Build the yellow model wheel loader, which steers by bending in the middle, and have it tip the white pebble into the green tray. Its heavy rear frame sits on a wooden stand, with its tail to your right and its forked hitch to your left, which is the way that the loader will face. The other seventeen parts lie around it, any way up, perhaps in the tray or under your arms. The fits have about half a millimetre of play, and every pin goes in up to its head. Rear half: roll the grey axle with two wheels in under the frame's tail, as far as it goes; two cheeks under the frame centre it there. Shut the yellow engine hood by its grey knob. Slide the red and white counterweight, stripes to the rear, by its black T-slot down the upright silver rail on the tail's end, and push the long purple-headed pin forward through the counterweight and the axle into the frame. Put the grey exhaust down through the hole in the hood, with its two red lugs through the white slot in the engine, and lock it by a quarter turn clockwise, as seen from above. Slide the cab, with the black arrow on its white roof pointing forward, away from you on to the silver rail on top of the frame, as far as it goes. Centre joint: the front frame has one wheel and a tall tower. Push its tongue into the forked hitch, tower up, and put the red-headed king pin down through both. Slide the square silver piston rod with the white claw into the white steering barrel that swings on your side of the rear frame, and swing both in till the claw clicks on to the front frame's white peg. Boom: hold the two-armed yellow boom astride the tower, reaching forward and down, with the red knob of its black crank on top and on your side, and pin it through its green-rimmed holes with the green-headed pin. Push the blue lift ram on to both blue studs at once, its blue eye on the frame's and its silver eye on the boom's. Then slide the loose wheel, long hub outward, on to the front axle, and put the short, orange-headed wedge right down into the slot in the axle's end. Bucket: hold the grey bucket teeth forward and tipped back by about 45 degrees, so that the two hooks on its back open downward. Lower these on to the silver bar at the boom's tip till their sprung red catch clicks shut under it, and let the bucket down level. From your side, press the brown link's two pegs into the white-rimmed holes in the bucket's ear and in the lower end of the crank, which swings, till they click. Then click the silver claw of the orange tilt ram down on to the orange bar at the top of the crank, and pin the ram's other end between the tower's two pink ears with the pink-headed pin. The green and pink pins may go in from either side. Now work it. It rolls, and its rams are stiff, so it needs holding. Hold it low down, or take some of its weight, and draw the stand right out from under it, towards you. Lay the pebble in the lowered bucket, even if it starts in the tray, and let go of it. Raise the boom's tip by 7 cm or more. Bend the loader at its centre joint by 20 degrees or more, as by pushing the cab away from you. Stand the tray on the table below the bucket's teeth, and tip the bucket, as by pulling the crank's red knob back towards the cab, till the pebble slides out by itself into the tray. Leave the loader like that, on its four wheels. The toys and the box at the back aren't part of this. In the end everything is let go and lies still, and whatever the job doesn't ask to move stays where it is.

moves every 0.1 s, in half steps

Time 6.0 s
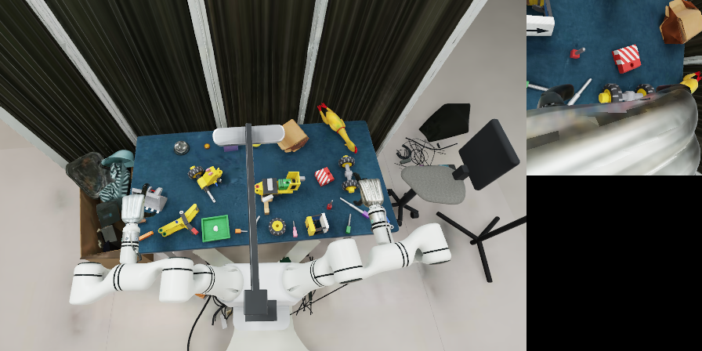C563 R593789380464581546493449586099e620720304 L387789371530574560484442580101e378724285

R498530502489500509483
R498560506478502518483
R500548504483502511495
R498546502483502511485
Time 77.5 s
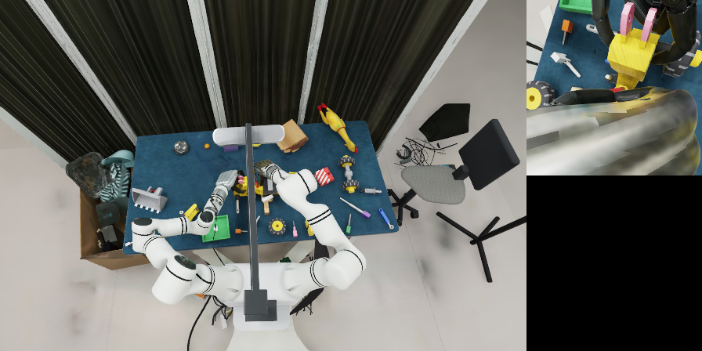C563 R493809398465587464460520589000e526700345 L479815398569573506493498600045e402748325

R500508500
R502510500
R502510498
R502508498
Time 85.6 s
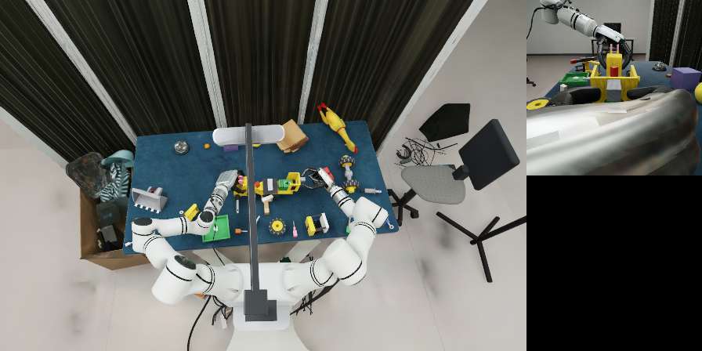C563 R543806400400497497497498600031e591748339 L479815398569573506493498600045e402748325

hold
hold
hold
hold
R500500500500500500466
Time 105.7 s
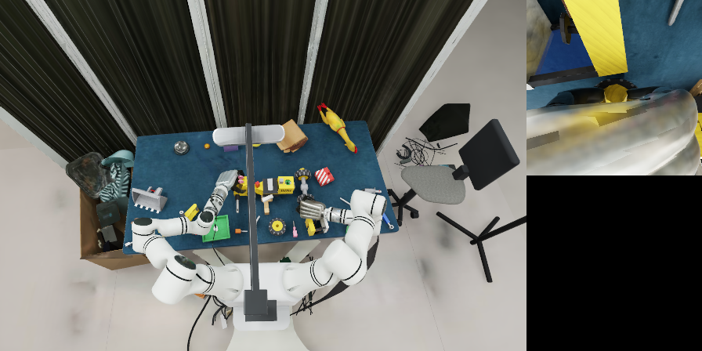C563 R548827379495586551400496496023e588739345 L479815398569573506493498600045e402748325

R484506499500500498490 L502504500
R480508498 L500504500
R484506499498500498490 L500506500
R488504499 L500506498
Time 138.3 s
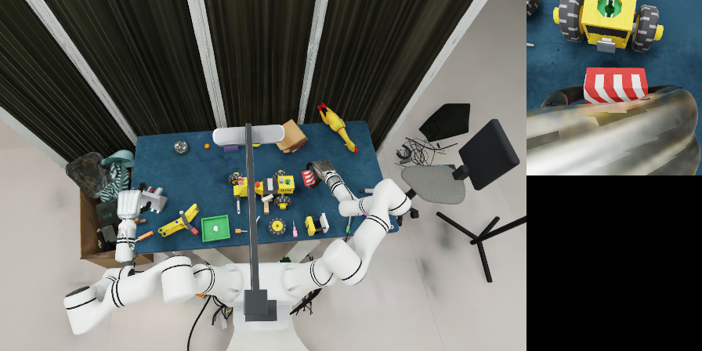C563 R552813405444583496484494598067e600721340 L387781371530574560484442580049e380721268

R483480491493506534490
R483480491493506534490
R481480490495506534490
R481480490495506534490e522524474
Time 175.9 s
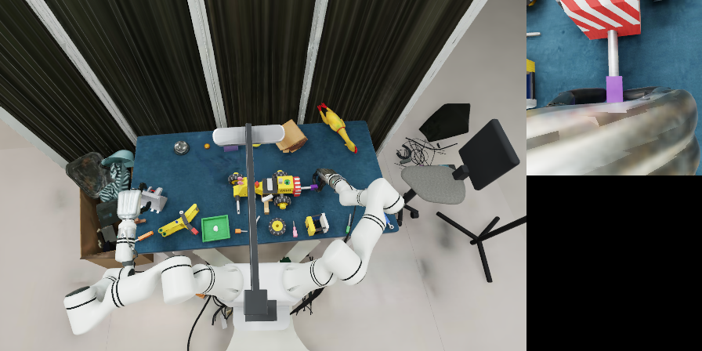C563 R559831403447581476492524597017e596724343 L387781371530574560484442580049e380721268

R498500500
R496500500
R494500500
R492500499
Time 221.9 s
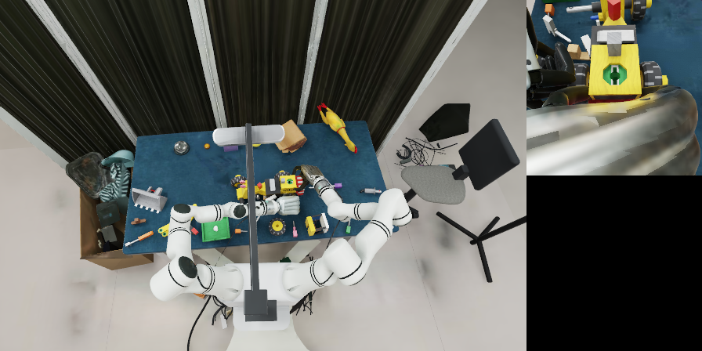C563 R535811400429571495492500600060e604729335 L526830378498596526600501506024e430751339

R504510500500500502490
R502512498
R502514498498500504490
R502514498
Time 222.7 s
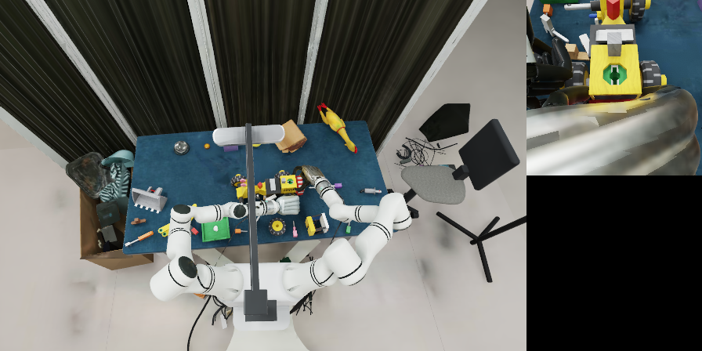C563 R535812401427568496492498600060e605733333 L526831378498596527600501506024e430752338

R502512494
R502512494
R502512494
R502512494
R502512494
R500506496498500500514
R500500500500500500514
R500502500500500500510
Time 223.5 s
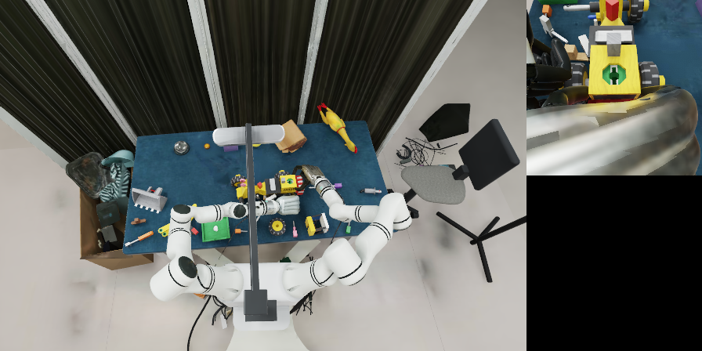C563 R535811401427568496492497600061e605733333 L526830378498596527600501506024e430752338

R500506496
R499514494496498500500
R497520494494496500500
R495524494494496498500
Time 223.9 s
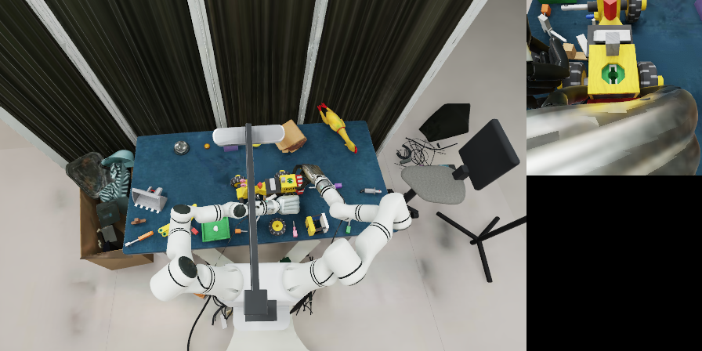C563 R536812402427568496492497600062e605733333 L526830379498596527600500506024e430752338

R493526491494494498500
R493522487494496500500 L500502496
R495518486494496500500 L502502496
R495514486 L502502496
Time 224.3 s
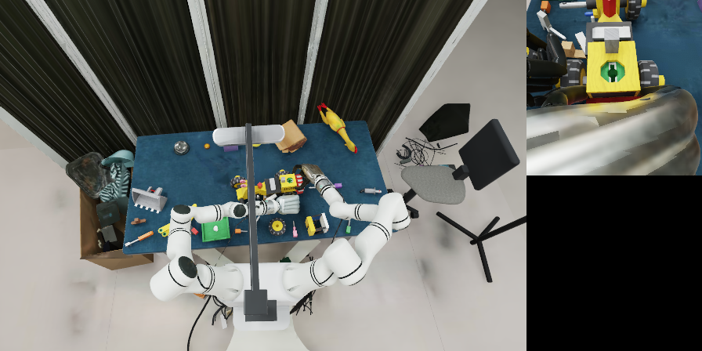C563 R535813403427568494490497599062e604734334 L526830379498596527600500506024e430752338

R495514486 L500502494
R495514486 L500502494
R495514486 L500502494
R495514486 L500502496
R495514486 L500502496
R495512488 L500502496
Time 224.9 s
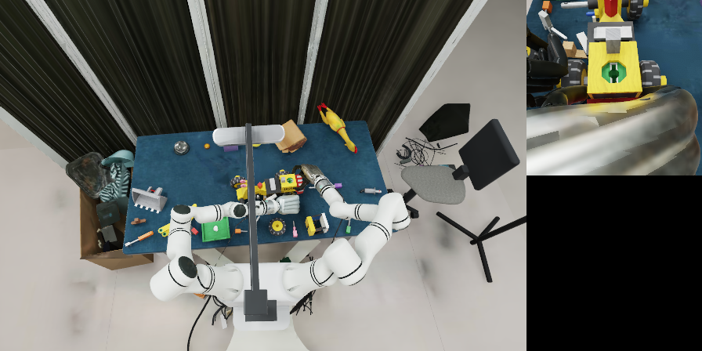C563 R535814402427568493489498599062e604734334 L526830379498596527600500506024e430752338

R497510490 L500502496
R497506494 L500500496
R499506494
R499506494
R497506494
R499506494
R499504494
R498504496
R498504496
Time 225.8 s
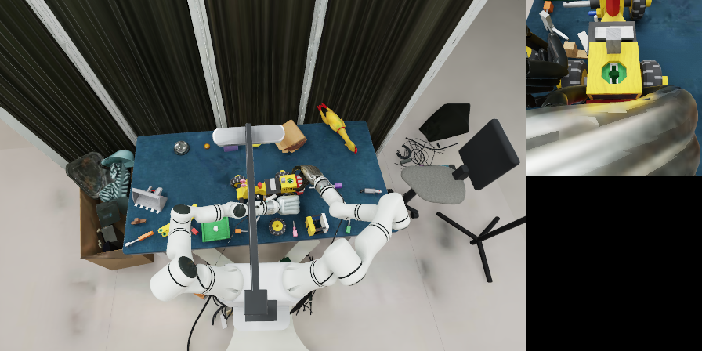C563 R535814402427568493489499599062e604734334 L526831378498596527600501506024e430752338

R500504496
R498504496
R498504496
R498504496
R500504496
R500504496
R500504496
R500504496500500498460
R500504496500500498460
R498502498500500500460
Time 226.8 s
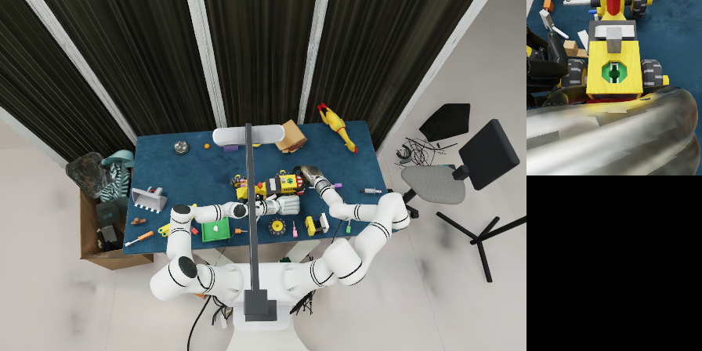C563 R535814401427568493489499599060e604734334 L526831378498596526600501506024e430752338

R498502498500500500460
R498502498500500500460
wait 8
R498498498
R498492500500500496490
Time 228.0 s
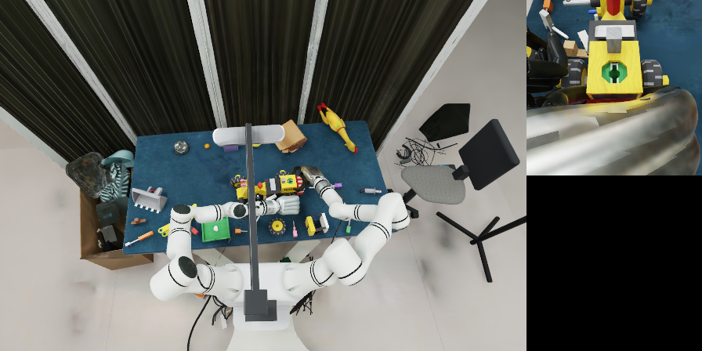C563 R535814401428569493489499599060e604733334 L526831378498596526600501506024e430752338

R496490500
R496490500500500496490
R498490500
R498488500500500496490
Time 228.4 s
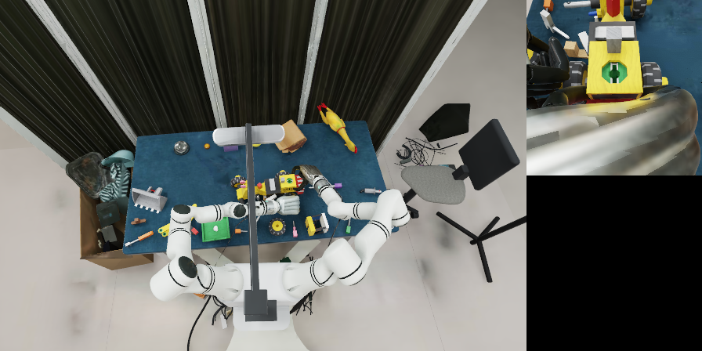C563 R534813401430571493489500599060e603731336 L526831378498596526600500506024e430752338

R496490500
R494488501500500496490
R492486501
R490486503502500496490
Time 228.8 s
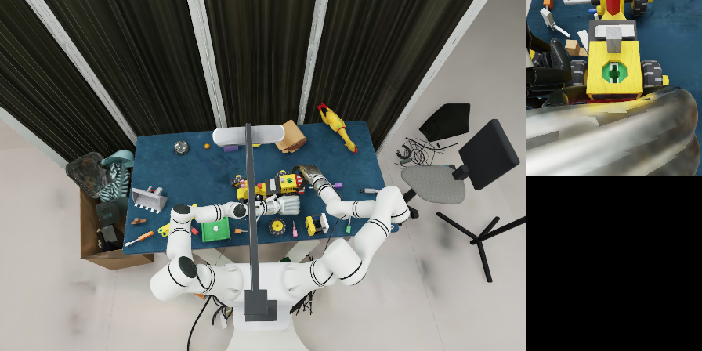C563 R534812401433574493490501599060e602728338 L526831378498596526600500506024e430752338

R492486503
R490486503502498498490
R494486503502498496490
R492486501
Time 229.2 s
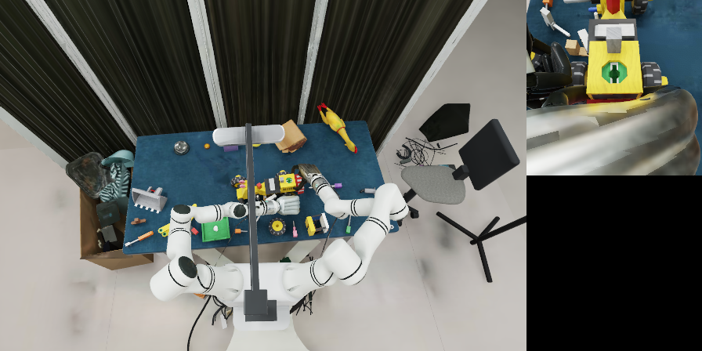C563 R534811401435576493489501599060e601726339 L526831378498596526600501506024e430752338

R492488501502500496490
R490488501
R492490503
R496492504
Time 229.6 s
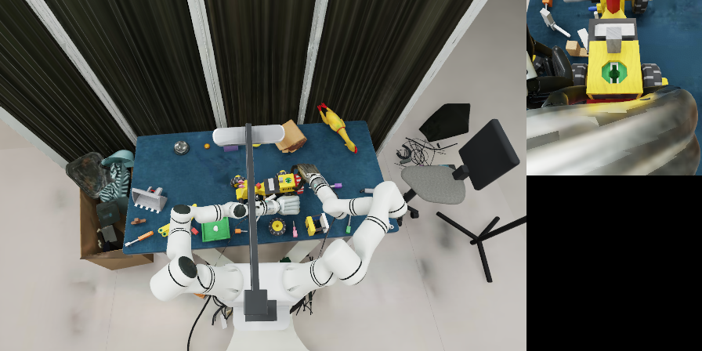C563 R533810400436577493490501599060e599725340 L526831378498596526600501506024e430752338

R496492504
R496492504
R496492504
R496492504
R496492504
R496494504
R498494504
R498496502
R498496502
R498496502 L504500500
R498496502 L510500503500498500490
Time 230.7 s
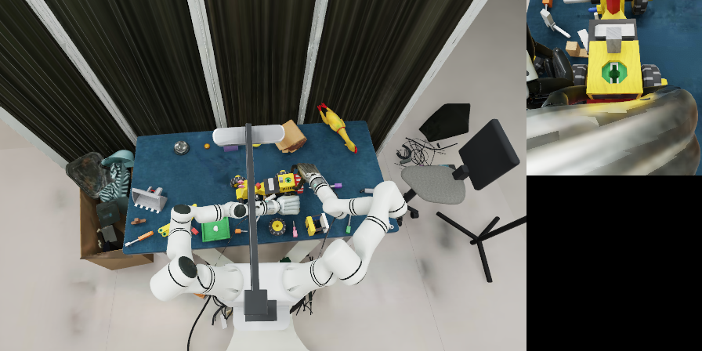C563 R533809401436577493489500599060e599725340 L526831378498596526600501506024e430752338

R498496502 L512500505500496498490
R498496502 L512500505
L512500503500496500490
L512500503e519488512
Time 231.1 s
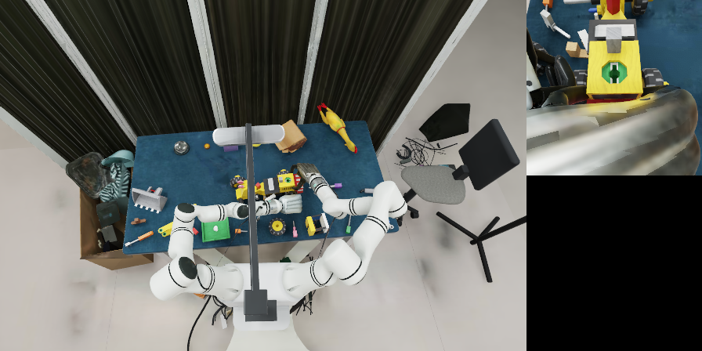C563 R532809401436577493489500599060e599725340 L529831379498596526600500509024e433751339

L506500502
hold
hold
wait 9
R504504500
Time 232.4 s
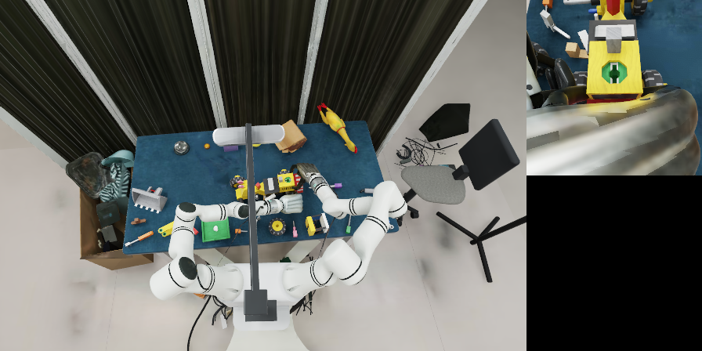C563 R532809401436577493489500599060e600725340 L529831379497596526600500509024e434750340

R504506500500500504490
R506510500
R506510499500500506490
R504508498500500506490
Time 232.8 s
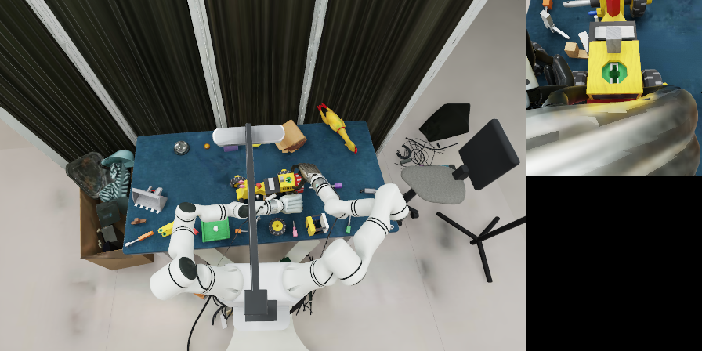C563 R533810401434575493489499599060e601727339 L529831380497596526600500509024e434750340

R504510498498500504490
R502510500498500506490
R504510498498500506490
R502506498
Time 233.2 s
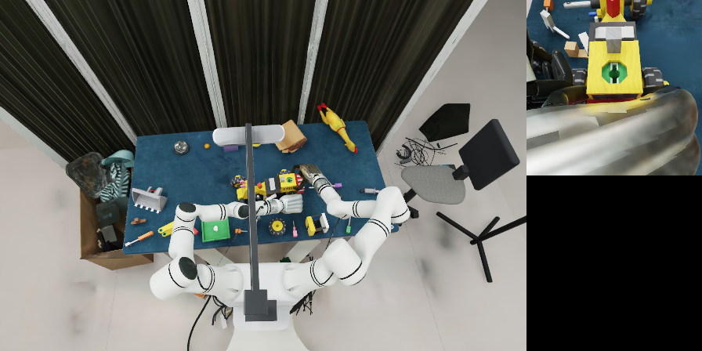C563 R534811401431572493489500599060e602729337 L529831380497596526600500509024e434750340

hold
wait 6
L498500500
L494500501500498500490
L492500501
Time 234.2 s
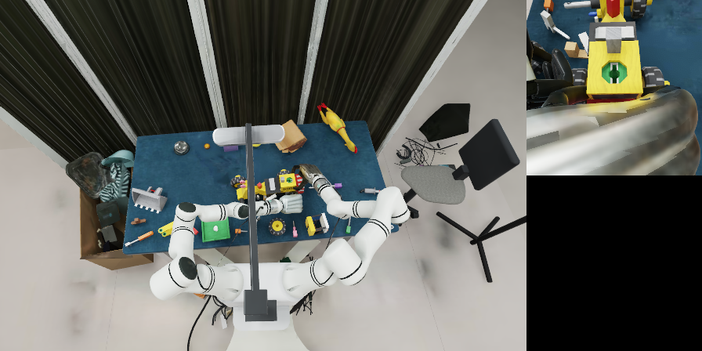C563 R534812401431572493489500599060e602729337 L529831379497596526600500509024e434750340

L492500501
L492498501
L490500501
L492500501
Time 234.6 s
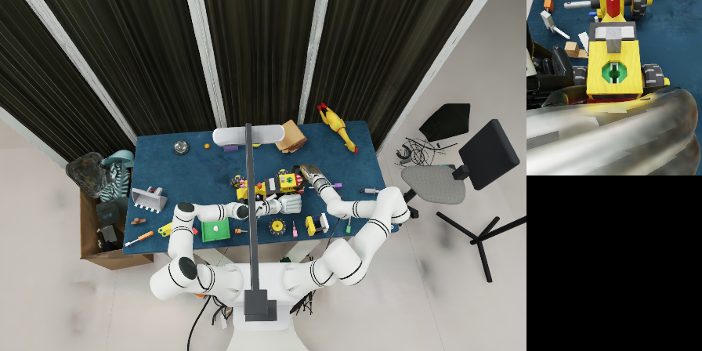C563 R534812401431572493489500599060e602729337 L528831379497596526600500509024e433750340

L492500501
L492498501
L492498501
L492500499
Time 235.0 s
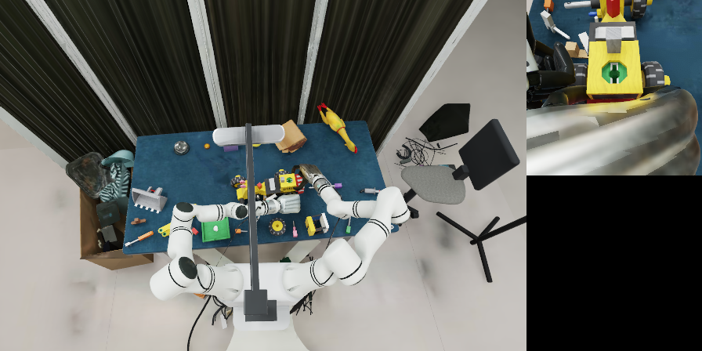C563 R534812401431572493489500599060e602729337 L527831379497596526600500509024e432750340

L492500499
L492498499
L492498501
L492500501
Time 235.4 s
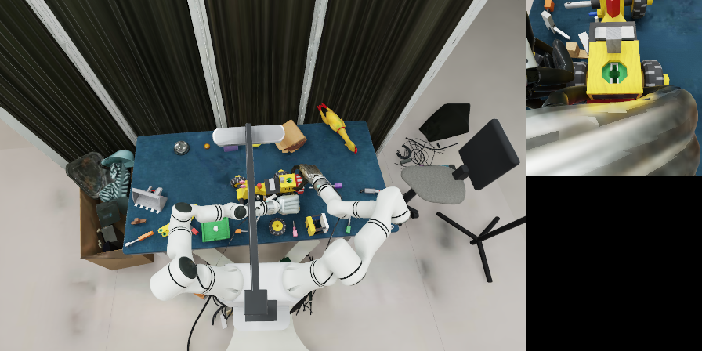C563 R534812401431572492489500599060e602729337 L526831379497596526600500509024e431750340

L500500500
L500500500
hold
hold
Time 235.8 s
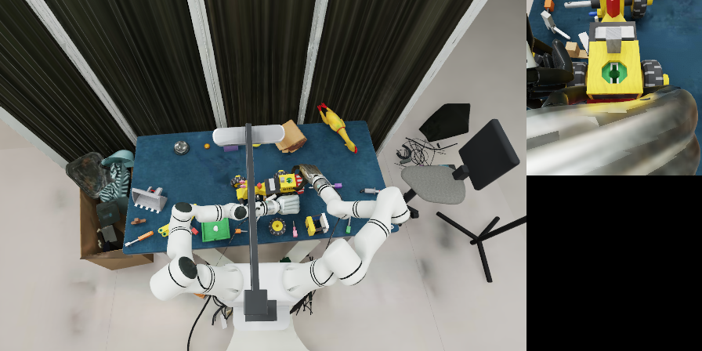C563 R534812401431572492489500599060e603729337 L526831379497596527600500509024e431750340

hold
R502502500502500502490
R504502500
R504504502500500504490
R504504502
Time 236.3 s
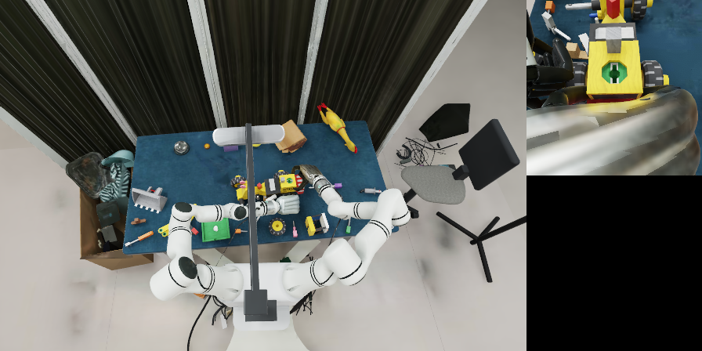C563 R534812401429570492489500599060e603730336 L526831379497596527600500509024e431750340

R506506502500500504490
R506506502
R506506502500500502490
R506510502500500504490
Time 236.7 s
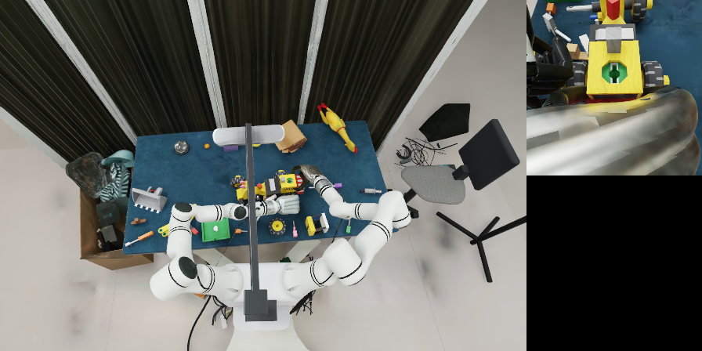C563 R534813401427568492488500599060e604732334 L526830379497596527600500509024e431750340

R508512501
R508510501500502502490
R506512500
R508512501498500504490
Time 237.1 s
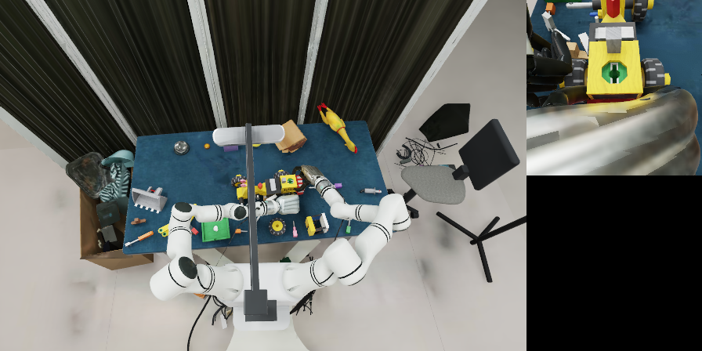C563 R535814401425566492489500599060e605734333 L526830379497596526600500509024e431750340

R506508500
R504506500
R504506500
R504506500
R504506498
R504506498
R504506500
R504506500
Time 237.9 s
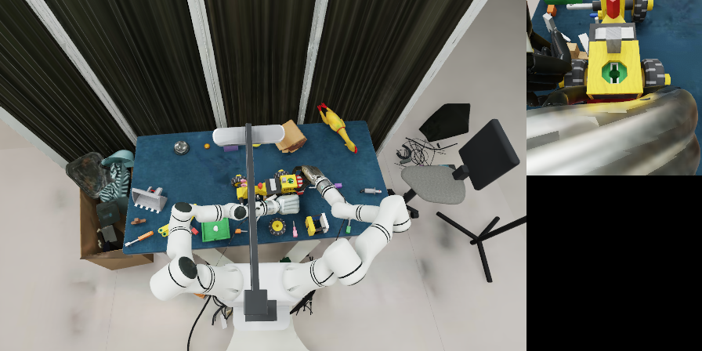C563 R535815402425565491488500599060e605735332 L526830379497596527600500509024e431750340

R504504498
R504502498
R502502498
R500500500500500494490 L502500500
R498498500501500490490 L504500500
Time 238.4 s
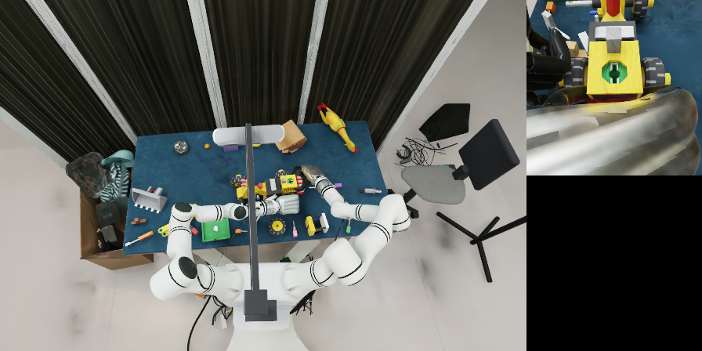C563 R535815402427568491488500599060e605734333 L526831379497596527600500510024e431750340

R498500500501500490490
R498502498501500490490
R500502498500500494490
hold
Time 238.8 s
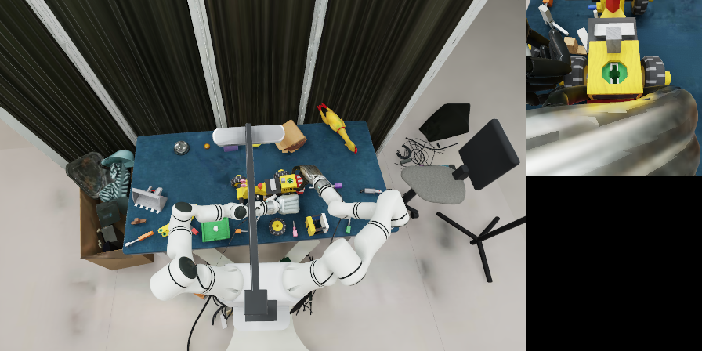C563 R535814402430571492488499599060e603732336 L526831379497596527600500510024e431750340

R500504498498500498516 L502500498500502500516
R500504498498500498516 L502500498500502500516
R500502498500500500511 L502500498500500500511
R500506494
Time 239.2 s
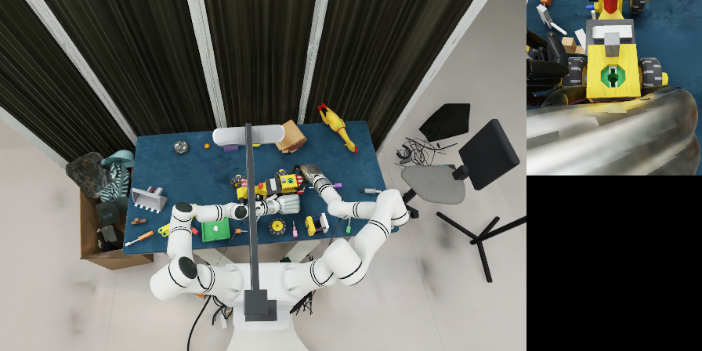C563 R535814403431572493488498599062e603731336 L526831379497596526600500509026e431750340

R501508492
R501508492
R499508492
R499508492
R509494493 L500486496
R519480494 L500472494
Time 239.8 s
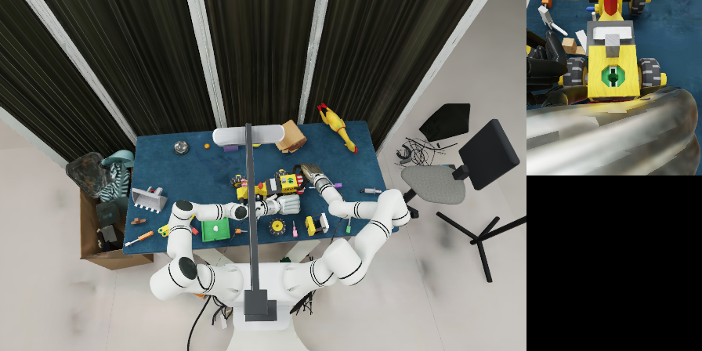C563 R536812403431572493488498599062e604730335 L526829378497597526600500510026e431747341

R524476496 L500466496
R523478494 L498468496
R521478492 L499468494
R521478492 L500468494
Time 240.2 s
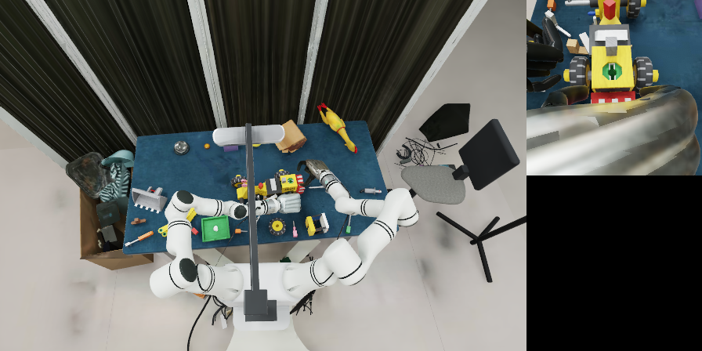C563 R541805404431572494489498599062e606724333 L526822377497596526600500509027e432737346

R511490491 L500476496
R503504490 L500482498
R497510488 L498486498
R499510490 L500486498
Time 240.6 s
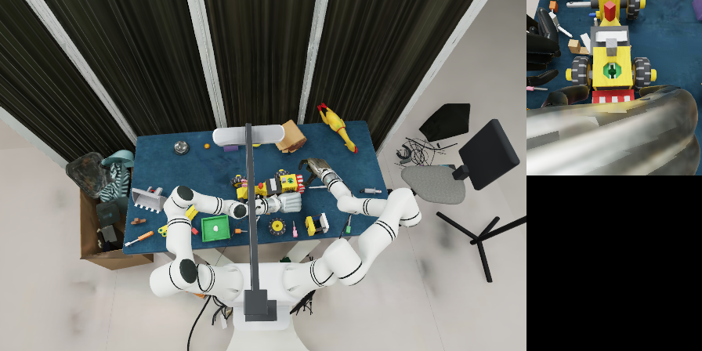C563 R542803404431572494488498599062e607721332 L526818376497596526600500509027e433732347

R501510490 L500490498
R501510490 L500494498
R501510492
R499510492
